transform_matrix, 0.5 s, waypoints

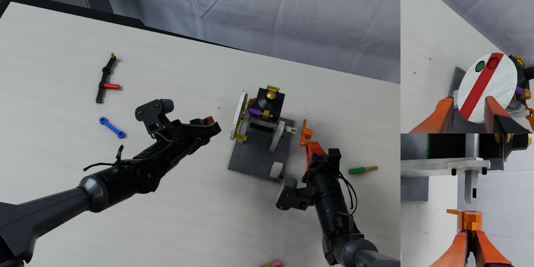R 443 -189 122, 92 30 -25, 26 -2 96, 7. L 422 52 164, 78 -33 -52, 13 -74 67, 27. Camera 68 -32 895, 41 10 -91, 25 -97 0
right matrix: -0.283 0.265 0.922 0.443 0.955 -0.016 0.298 -0.189 0.093 0.964 -0.248 0.122; gripper: 0.007
left matrix: 0.606 0.130 0.785 0.422 0.590 -0.735 -0.334 0.052 0.534 0.665 -0.522 0.164; gripper: 0.027

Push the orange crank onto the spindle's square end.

right matrix: -0.282 0.264 0.922 0.443 0.955 -0.015 0.297 -0.189 0.093 0.964 -0.248 0.123; gripper: 0.000
left matrix: 0.366 -0.054 0.929 0.415 0.343 -0.920 -0.188 0.006 0.865 0.387 -0.318 0.156; gripper: 0.028
